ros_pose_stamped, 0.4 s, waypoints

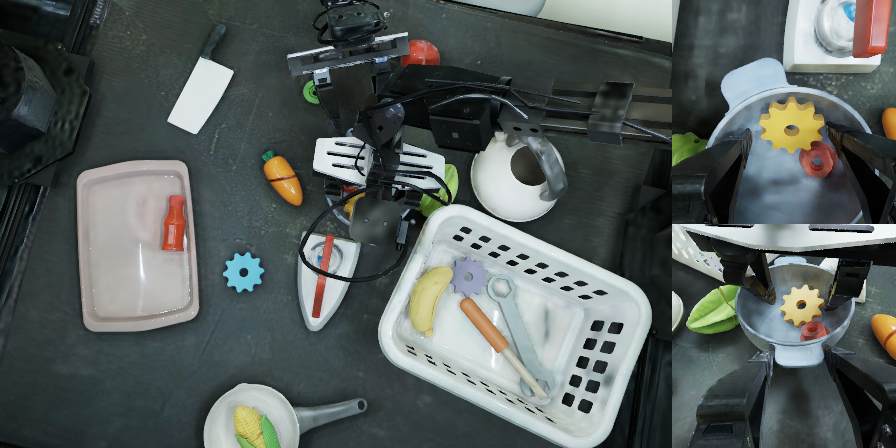R -70 -2 54, 84 39 -36, 42 -91 0, 39. L 17 28 31, 34 -3 -94, 10 -99 7, 59. Camera 171 14 753, -16 -3 -99, -23 97 1
right_pose: {position: {x: -0.0700, y: -0.0023, z: 0.0535}, orientation: {x: -0.807, y: -0.176, z: -0.550, w: 0.123}}
right_gripper: {position: 0.0390}
left_pose: {position: {x: 0.0172, y: 0.0282, z: 0.0310}, orientation: {x: 0.984, y: 0.055, z: 0.170, w: 0.025}}
left_gripper: {position: 0.0589}

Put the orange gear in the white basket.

right_pose: {position: {x: -0.0717, y: -0.0026, z: 0.0547}, orientation: {x: -0.806, y: -0.181, z: -0.549, w: 0.126}}
right_gripper: {position: 0.0328}
left_pose: {position: {x: 0.0181, y: 0.0270, z: 0.0328}, orientation: {x: 0.984, y: 0.056, z: 0.170, w: 0.026}}
left_gripper: {position: 0.0545}
